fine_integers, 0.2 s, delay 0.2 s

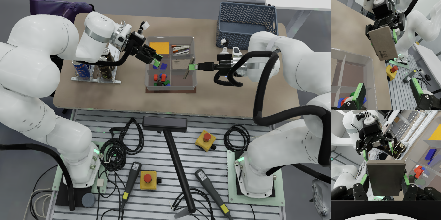R 335 -83 183, 5 98 -17, 57 -17 -80, 59. L 346 48 189, -33 -88 -34, -79 6 61, 82. Camera -281 -1 1082, 41 2 -91, 6 -100 1
33508,-8303,18300,-16975,-4973,-4860,5904,34602,4755,18875,15781,-11074,3426,8210

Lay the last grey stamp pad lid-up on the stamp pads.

35444,-715,20411,-14743,-6658,-7850,4818,34557,4858,18837,15807,-11068,3467,8169
